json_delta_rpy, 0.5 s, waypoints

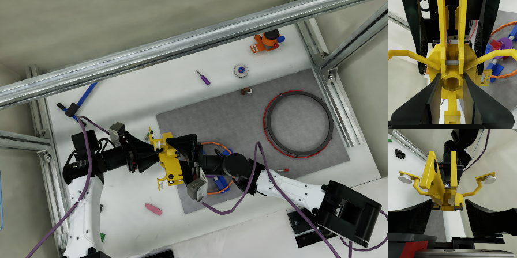R 322 112 198, 32 95 1, 57 -20 80, 86. L 336 148 196, 11 -94 -33, -57 21 -80, 30. Camera 233 70 956, 18 -5 -98, -28 -96 0

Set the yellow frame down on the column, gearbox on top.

{"right": {"position": {"x": -0.2, "y": 0.1, "z": 0.8}, "rotation": {"roll": 0.0, "pitch": 0.0, "yaw": 0.5}, "grip": 0.40}, "left": {"position": {"x": 0.2, "y": -0.1, "z": 0.3}, "rotation": {"roll": -0.1, "pitch": 0.1, "yaw": 0.1}, "grip": 0.00}}
